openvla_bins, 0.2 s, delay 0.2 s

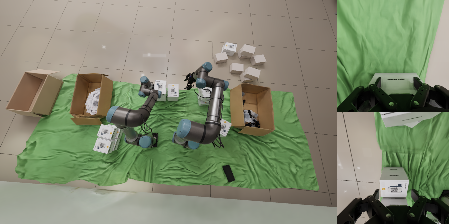R 170 -274 1005, -40 20 89, -2 97 -22, 88. L -163 -230 1231, 23 24 94, 6 -97 24, 88. Camera 1205, -1 -23 -97

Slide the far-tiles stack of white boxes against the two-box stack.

126 128 128 128 128 128 255 125 127 128 128 128 128 255
